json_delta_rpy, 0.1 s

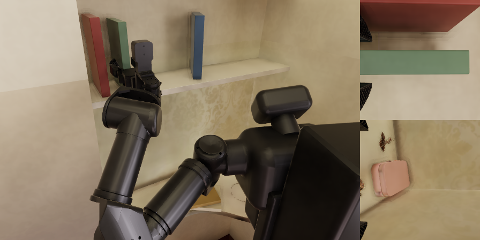R 262 -225 192, 95 13 -28, 13 -99 -2, 105. L 284 450 709, 93 33 15, 33 -94 0, 52. Camera -509 377 914, 87 -12 -48, -14 -99 0

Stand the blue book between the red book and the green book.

{"left": {"position": {"x": -10.7, "y": -4.6, "z": 0.0}, "rotation": {"roll": -0.2, "pitch": 0.2, "yaw": -0.1}}}
